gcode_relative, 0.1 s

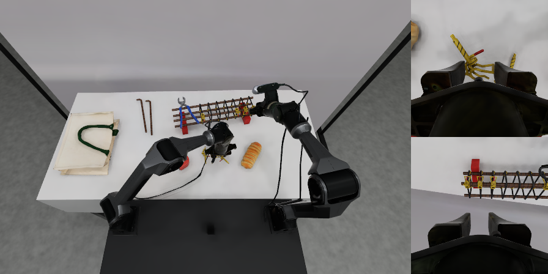R 388 -236 311, 66 7 -75, -17 98 -5, 24. L 289 -78 69, 7 0 -100, -21 98 -2, 43. Camera -161 3 1003, 51 -1 -86, -1 -100 1

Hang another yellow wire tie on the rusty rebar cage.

T1 G91 G1 X-2.4 Y6.5 Z-3.6 A-0.7 B-2.1 C1.9 S25.2
T2 G91 G1 X5.2 Y9.6 Z9.0 A-2.1 B1.1 C1.2 S32.6
